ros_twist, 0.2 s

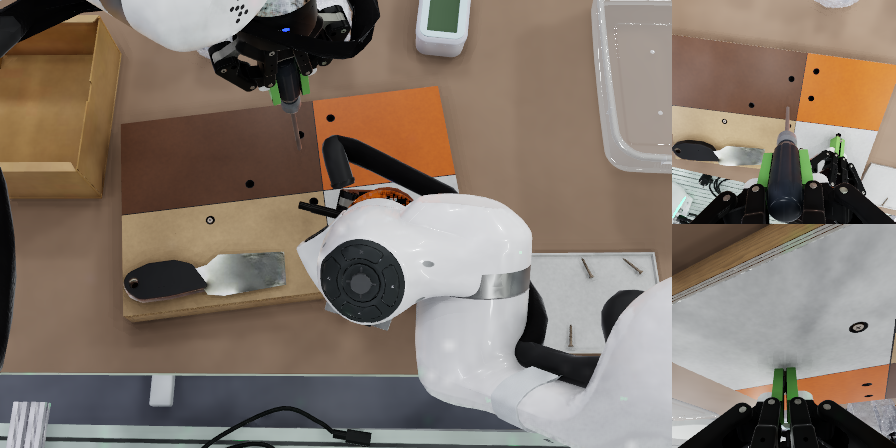R 471 -49 55, 53 -14 -84, 26 97 0, 5. L 529 74 239, 1 0 -100, 36 -93 0, 27. Camera 153 0 856, 34 3 -94, 1 -100 -3

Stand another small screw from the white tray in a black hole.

right_twist: {linear: {x: -0.004, y: -0.001, z: 0.001}, angular: {x: -0.02, y: 0.01, z: 0.00}}
right_gripper: {position: 0.019}
left_twist: {linear: {x: 0.000, y: -0.007, z: 0.000}, angular: {x: 0.00, y: 0.02, z: 1.65}}
left_gripper: {position: 0.000}
